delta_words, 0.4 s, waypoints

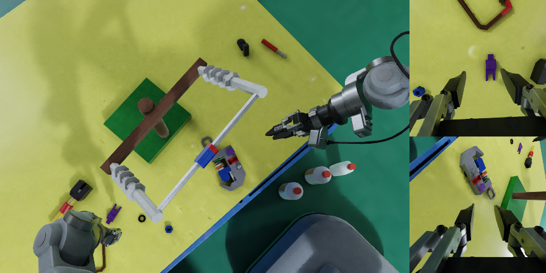R 184 813 162, -69 70 -18, -72 -68 12, 32. L -268 887 -80, -2 100 5, -88 -4 47, 51. Camera 957, 0 98 19, 100 0 0

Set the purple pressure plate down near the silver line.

R right 0 tipaway 0 open 1 L left 17 down 20 away 20 tipnear 6 cw 2 open 1
